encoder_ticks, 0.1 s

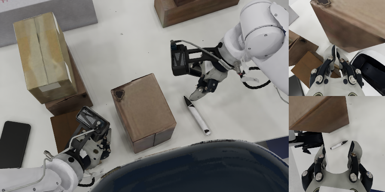R joints -33 -51 48 -79 -7 -48 86, 431 -171 162, -11 54 -83, 93 -23 -27, 70. L joints -27 -60 66 -116 -12 20 28, 380 64 143, 50 -64 -59, -79 -61 0, 0. Camera 189 22 1045, 27 -8 -96, -27 -96 0
1673,1469,2592,1151,1965,1507,3024,70,1744,1365,2799,725,1909,2280,2369,0

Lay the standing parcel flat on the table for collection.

1795,1434,2431,1210,2023,1472,3044,70,1744,1364,2797,727,1908,2280,2369,0
